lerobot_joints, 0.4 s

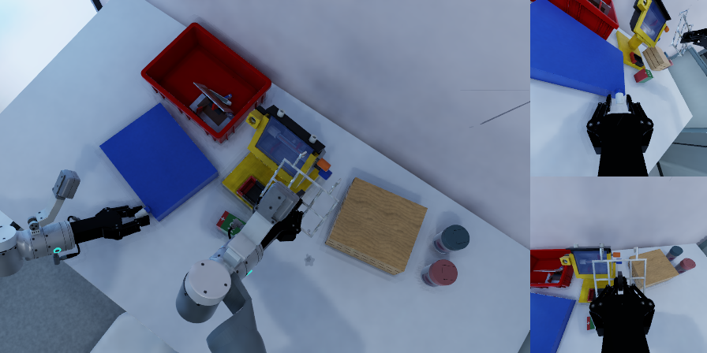R joints 90 27 -98 -101 118 1 -76, 578 -62 195, 83 -5 -55, -6 -100 1, 10. L joints -48 80 98 -118 -100 -25 2, 398 194 39, 78 -48 -41, -20 -80 57, 35. Camera 383 -143 1030, 23 17 -96, 60 -80 0
{"right_j1.pos": 90.3, "right_j2.pos": 26.9, "right_j3.pos": -97.9, "right_j4.pos": -101.3, "right_j5.pos": 118.3, "right_j6.pos": 1.4, "right_j7.pos": -76.1, "right_grip.pos": 14, "left_j1.pos": -47.8, "left_j2.pos": 79.7, "left_j3.pos": 98.4, "left_j4.pos": -118.2, "left_j5.pos": -100.3, "left_j6.pos": -24.6, "left_j7.pos": 2.3, "left_grip.pos": 48}

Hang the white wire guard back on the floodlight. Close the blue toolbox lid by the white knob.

{"right_j1.pos": 91.2, "right_j2.pos": 15.8, "right_j3.pos": -102.3, "right_j4.pos": -91.1, "right_j5.pos": 115.4, "right_j6.pos": -4.4, "right_j7.pos": -75.6, "right_grip.pos": 0, "left_j1.pos": -47.8, "left_j2.pos": 79.7, "left_j3.pos": 98.4, "left_j4.pos": -118.2, "left_j5.pos": -100.3, "left_j6.pos": -24.6, "left_j7.pos": 2.3, "left_grip.pos": 49}
